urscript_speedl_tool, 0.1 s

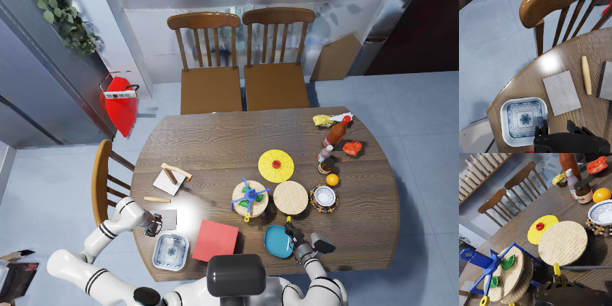R 232 1161 197, -20 60 77, 80 56 -22, 8. L -316 1132 183, 0 100 0, 28 0 96, 42. Camera 1302, -2 91 41, 100 2 0

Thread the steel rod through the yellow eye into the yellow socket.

speedl(in_tool([-0.037, -0.164, -0.051, 0.56, 0.01, 0.45]), a=5) # right
rq_move(255) # right
speedl(in_tool([0.000, 0.000, 0.000, 0.00, 0.00, 0.00]), a=5) # left
rq_move(88) # left
